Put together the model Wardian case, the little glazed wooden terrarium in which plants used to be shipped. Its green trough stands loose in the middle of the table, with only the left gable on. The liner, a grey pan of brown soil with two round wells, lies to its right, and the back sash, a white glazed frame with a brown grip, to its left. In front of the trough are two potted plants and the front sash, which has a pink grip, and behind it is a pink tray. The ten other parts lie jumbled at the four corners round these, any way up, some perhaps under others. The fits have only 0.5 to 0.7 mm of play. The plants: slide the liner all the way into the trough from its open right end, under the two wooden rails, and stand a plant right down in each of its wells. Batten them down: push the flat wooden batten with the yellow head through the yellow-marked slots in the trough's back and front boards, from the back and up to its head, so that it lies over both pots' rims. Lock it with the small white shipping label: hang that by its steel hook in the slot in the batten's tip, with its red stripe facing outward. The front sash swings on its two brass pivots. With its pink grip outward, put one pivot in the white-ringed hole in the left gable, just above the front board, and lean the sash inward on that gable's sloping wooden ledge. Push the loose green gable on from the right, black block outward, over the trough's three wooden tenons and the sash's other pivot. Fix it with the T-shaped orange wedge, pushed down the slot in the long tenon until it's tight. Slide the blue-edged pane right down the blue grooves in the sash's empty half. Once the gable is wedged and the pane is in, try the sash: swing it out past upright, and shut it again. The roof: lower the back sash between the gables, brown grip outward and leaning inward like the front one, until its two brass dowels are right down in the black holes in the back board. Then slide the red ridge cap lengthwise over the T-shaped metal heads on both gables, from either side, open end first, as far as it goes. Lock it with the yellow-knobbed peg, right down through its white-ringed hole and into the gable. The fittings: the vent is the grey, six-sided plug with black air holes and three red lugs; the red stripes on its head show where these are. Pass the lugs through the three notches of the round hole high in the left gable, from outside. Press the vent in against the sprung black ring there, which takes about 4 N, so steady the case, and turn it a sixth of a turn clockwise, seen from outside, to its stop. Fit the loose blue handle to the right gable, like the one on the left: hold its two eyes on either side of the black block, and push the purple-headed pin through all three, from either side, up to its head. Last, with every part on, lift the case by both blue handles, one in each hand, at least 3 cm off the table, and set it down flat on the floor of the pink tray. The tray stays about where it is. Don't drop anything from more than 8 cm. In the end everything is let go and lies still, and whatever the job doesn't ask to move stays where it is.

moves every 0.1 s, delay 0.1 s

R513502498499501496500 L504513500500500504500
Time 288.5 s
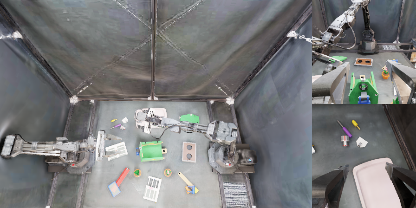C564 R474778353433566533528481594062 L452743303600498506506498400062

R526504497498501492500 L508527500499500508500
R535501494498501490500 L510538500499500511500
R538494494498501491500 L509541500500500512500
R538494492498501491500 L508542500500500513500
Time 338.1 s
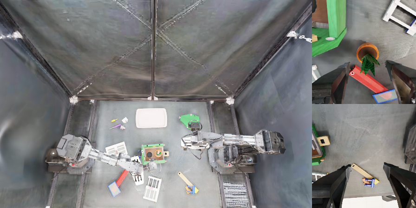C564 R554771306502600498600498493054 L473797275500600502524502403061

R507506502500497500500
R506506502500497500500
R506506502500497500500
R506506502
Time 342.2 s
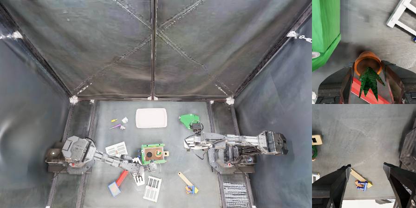C564 R558775307502600499600498500054 L474806275500600501527501404044

L500500501500500500460
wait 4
L500491500
L500481501
L504468500
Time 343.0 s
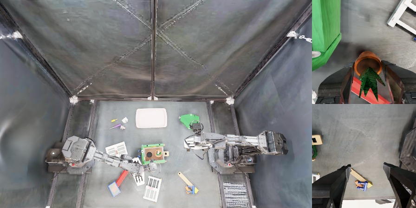C564 R558775307502600499600498500054 L473806275498600502527502404044

L509456498
L513446499499500497490
L514439499499501497490
L514433503499502497490
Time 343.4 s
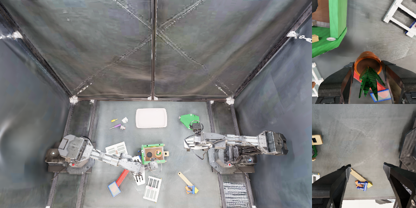C564 R558775307502600499600498500054 L475794275498600502528502404044

L514428505499503497490
L516427511499503497490
L516428515499504497490
L519434525499505497490
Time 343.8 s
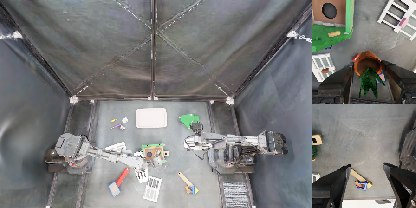C564 R558775307502600499600498500054 L480770279498600501524502403044

L521439531499507497490
L523460535500507498490
L523480535500506498490
L523491534500506498490
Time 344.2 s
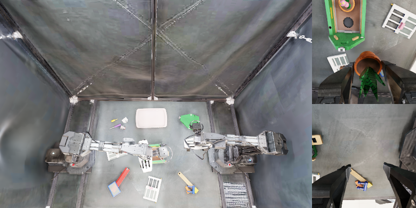C564 R558775307502600499600498500054 L486756289500600501517501401044

L519507527500505498490
L516520521500504498490
L515528517500504498490
L509535512500504499490
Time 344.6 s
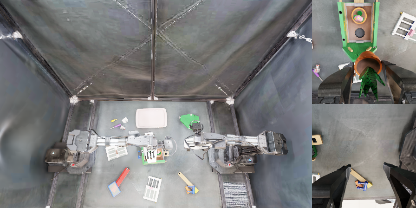C564 R558775307502600499600498500054 L492760299501600500512500401044

L505538509
L502530505
L500529503
L499532501
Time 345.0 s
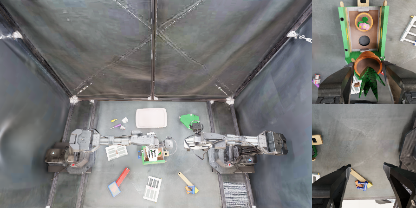C564 R558775307502600499600498500054 L493772303501600500510500400044

L498534501
L497533500
L498520500
L500517500
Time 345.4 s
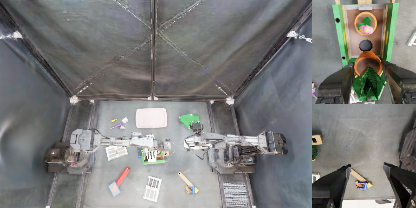C564 R558775307502600499600498500054 L492785303501600500510500400044

L501516499
L501517499
L501513500
L501510499
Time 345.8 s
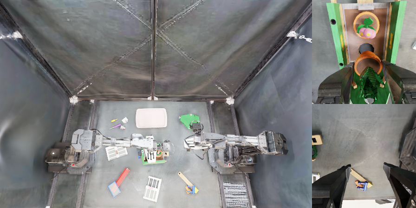C564 R558775307502600499600498500054 L492791303501600500510500400044

L501508499
L501508499
L501507500
L501507500
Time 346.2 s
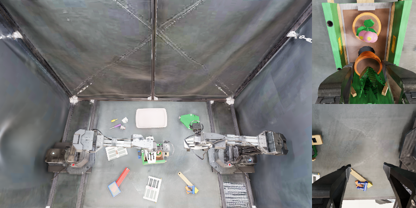C564 R558775307502600499600498500054 L492794303501600500510500400044

L501507500
L501505500
L502501499
hold
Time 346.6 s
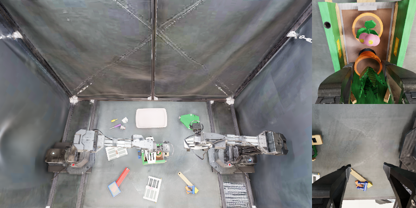C564 R558775307502600499600498500054 L492796303501600500510500400044

L501499499
L501498499
L501498499
L501498499
L501498499
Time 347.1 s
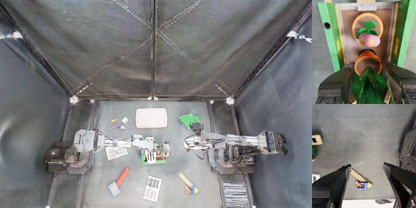C564 R558775307502600499600498500054 L492796303501600500509500400044

hold
L501498499
L501499499
hold
L501499499
hold
L501498499
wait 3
L501498500
hold
L500502500
L499504500
L499506500
L499508500
L497508500
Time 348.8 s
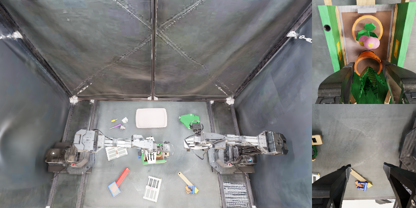C564 R558775307502600499600498500054 L492797303503600500509500400044

L497507500
L496506500
L497506500
L497506500
L497506500
L497505500
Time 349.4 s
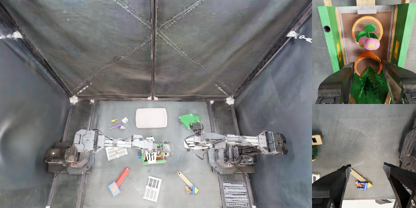C564 R558775307502600499600498500054 L492797303503600500509500400044

L498504500
L498502500
L498502500
L498502500
L499502500
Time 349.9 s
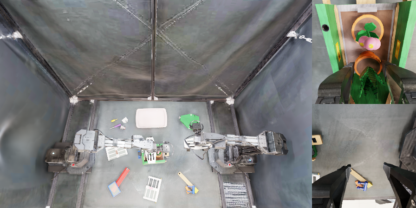C564 R558775307502600499600498500054 L492798303502600500509500400044

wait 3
L500502500
L501505500
L500508500
L500505500
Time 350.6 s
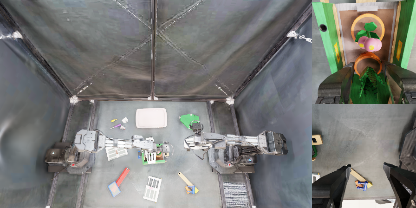C564 R558775307502600499600498500054 L492800303502600500509500400044

L500502501
L500501500
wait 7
L500500499
L500499499500501500514
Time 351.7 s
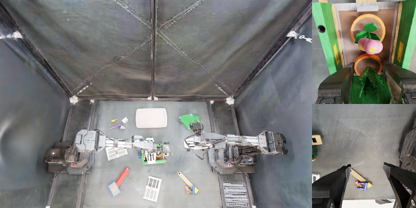C564 R558775307502600499600498500054 L492800303502600500509500400044

L500499500500501500512
L500499500500500500510
hold
hold
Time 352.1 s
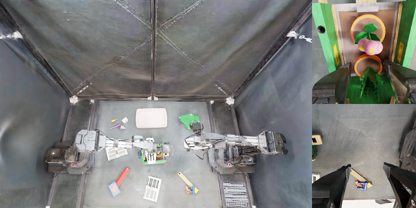C564 R558775307502600499600498500054 L492800303502600500509500400055

hold
R498503496502496501500 L500489500
R496507491504492501500 L499481500
R494512484506486502500 L502472500
R494515480508482503500 L506465500
R494516478508481504500 L506464501
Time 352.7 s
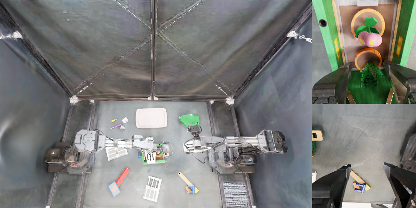C564 R556778302499600505599501514054 L491796303499600500509500400055

R494516477508481504500 L506463501500500497500
R494515476508481505500 L505464501
R495515476508480505500 L504464501500500497500
R496514475507480506500 L503462501500500497500
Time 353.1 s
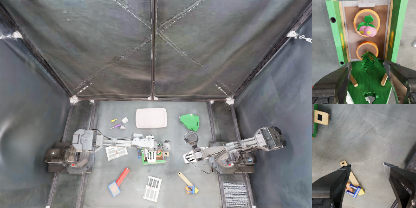C564 R554782295492599512594504533054 L491788303498600500509500400055

R497514474506480506500 L502461501500500496500
R498513474505481505500 L498456501500501496500
R499511475505481505500 L495451502500501495500
R500509481503486504500 L495459502500500495500
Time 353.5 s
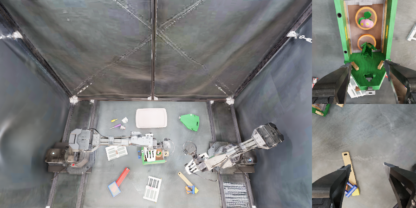C564 R553786286482597515583507555054 L490778303499600500508500400055

R501508482503487504500 L490460503499501494500
R502509481503486504500 L484460504499501494500
R503508481502486504500 L482463504499500494500
R503508481502487504500 L476468506500500494500
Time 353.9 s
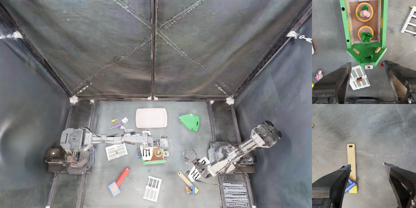C564 R554789279474595515573509568054 L486765303504600500507500400055

R504508482502487504505 L470471508500500494500
R505508480502486503505 L467472507500501493500
R505508479502485503500 L464477507500501493500
R506509479501486504500 L462482505500501493500
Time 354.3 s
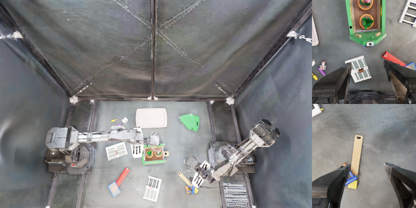C564 R555791271467594511559511580059 L474755305512599500505499400055

R507509480501486504500 L461486505500501493500
R509509479501485503500 L460493505500501492500
R509509480501485503500 L460499504500501492500
R510509479501486503500 L460502504500500492500
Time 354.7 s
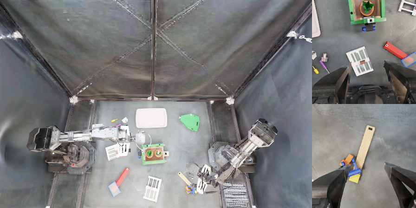C564 R557794265462592506546513588059 L461752305519598500502500400055

R511509480500486503500 L462509503500500493500
R511509480500485503500 L463516502501501494500
R512510480500485503500 L465521501501501494500
R510510484500488502500 L471526501500500495500
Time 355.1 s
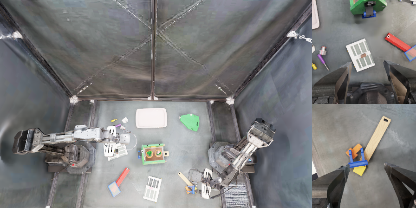C564 R561796258458591499530515594059 L446755305528596501501500400055

R508509488500491501500 L478527501500500496500
R505508492501494501500 L484527501500500497500
R505507495501495501500 L488522501
R504505496500496501500 L491518501500499499500
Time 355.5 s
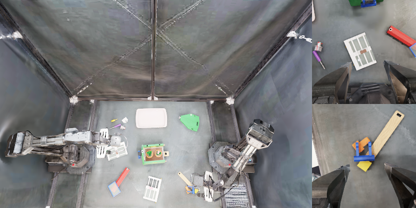C564 R563799254456590495520515597059 L437764305534594501499501400055

R503503498 L494516501
R502502499 L497514501
R502502499 L499513501
R502502499 L499512501
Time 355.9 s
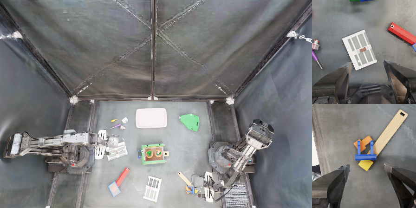C564 R563799253456590494518516597059 L435768305535594501500501400055

R502502499 L500511501
R502502500 L499511501500500500500
L499510502
L500508502
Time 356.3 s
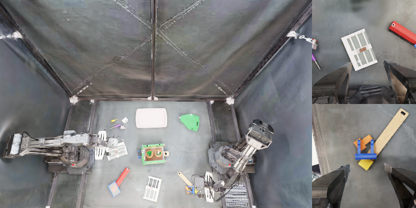C564 R563800253456590494518515597059 L434770305536593501499502400055

L501505502
L502504502
L501504501
L501503501
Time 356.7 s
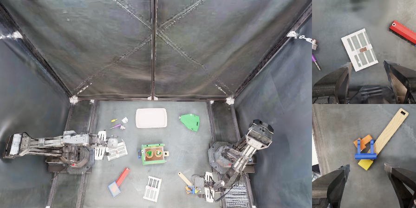C564 R563800253456590494518515597059 L434771305536593501499502400055

L501503501
hold
hold
hold
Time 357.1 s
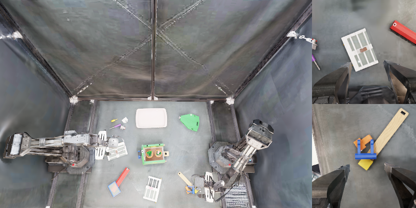C564 R563800253456590494518515597059 L435772305535593501500502400055

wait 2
R497505499
R495511500
R493515500
R492514500
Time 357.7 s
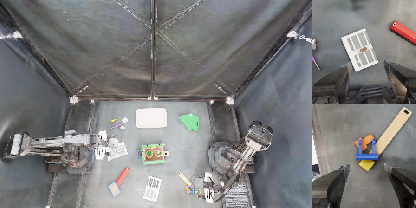C564 R563803252456590493517516597059 L435772305535594501500502400055

R492512500
R493510502
R495506502
R496505502
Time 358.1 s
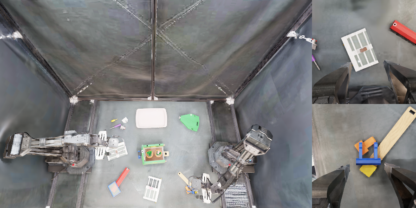C564 R561806252456590493516516597059 L435772305535594501500502400055

R495506502
R495508503
R494507503
R496504502
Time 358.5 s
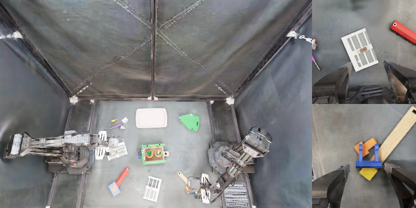C564 R560808251456590493516516597059 L435772305535594501500502400055

R497502503
R498500502
R498500503
R498500503
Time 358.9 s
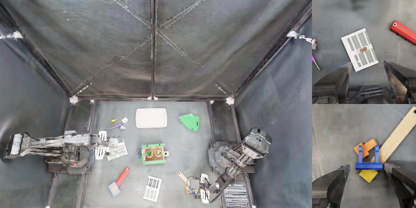C564 R560809251456590493516515597059 L435772305535594501500502400055

R498500503
R498500502
hold
hold
hold
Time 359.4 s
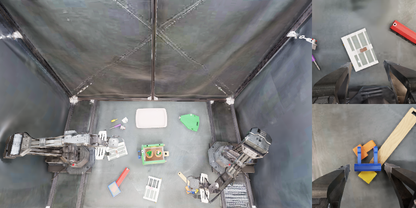C564 R559809252456590494517515597059 L435772305535594501500502400055

hold
R500500500500499499460
R500500500500500499460
R500500500500500500460
R500499499500500500460
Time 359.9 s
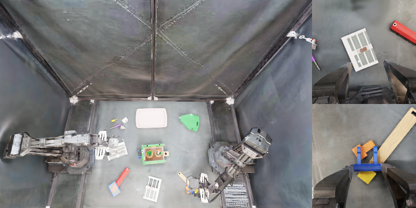C564 R559809252457590494517515597045 L435772305535594501500502400055

R500499499500500500460
R500499499500500500460
hold
hold
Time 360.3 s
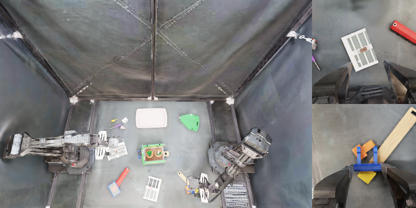C564 R559809252457590494518515597045 L435772305535594501500502400055

hold
hold
R500491499
R499483499
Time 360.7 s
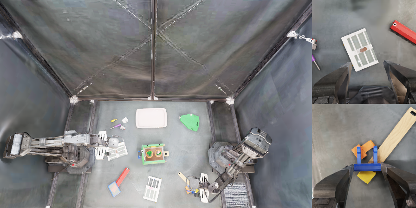C564 R559809253457590495517514597045 L435772305535594501500502400055

R505481510502500501490
R513483522504500501490
R519492531506500502490
R522501536507500501490
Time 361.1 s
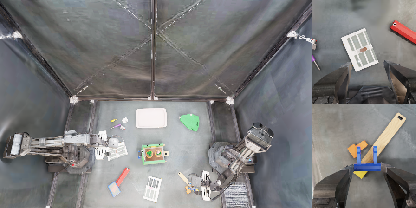C564 R561803257456590498518511598044 L435772305535594501500502400055

R519505532507500501490
R516507530507500501490
R513508525506499502490
R511508522505499502490
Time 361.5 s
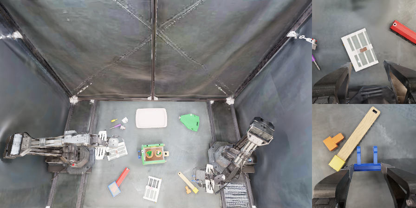C564 R567804268455589505518504598044 L435772305535594501500502400055

R508507516503499501490
R506509512
R505510509502499500490
R504510508
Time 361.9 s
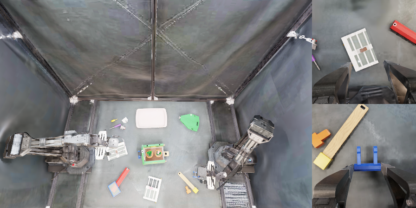C564 R569807273453588507518501598044 L435772305535594501500502400055

R504511507
R504511505
R503511504
R503512504
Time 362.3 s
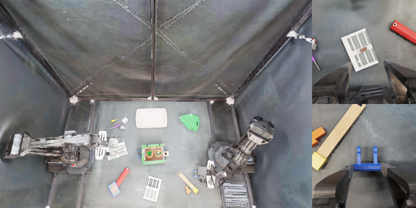C564 R569809274453588508518501598044 L435772305535594501500502400055

R503510504
R503506503
R503504503
R502503503
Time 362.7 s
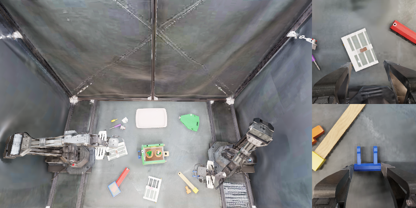C564 R569811274453588508517501598044 L435772305535594501500502400055

R503504504
R503504504
R503503502
hold
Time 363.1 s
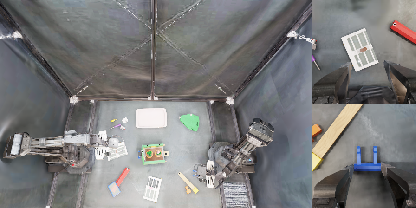C564 R570812274453588508517500598044 L435772305535594501500502400055

hold
hold
hold
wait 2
R500500500501500500514
